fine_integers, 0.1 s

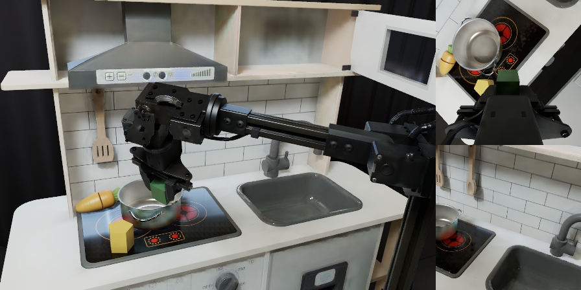R 261 184 142, 38 -20 -90, -79 -58 -20, 25. Camera -192 330 396, 83 -43 -37, -44 -90 4
26099,18391,14192,-27057,14297,-6906,2545

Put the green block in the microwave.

24419,14042,19188,-27223,12842,-9793,1404
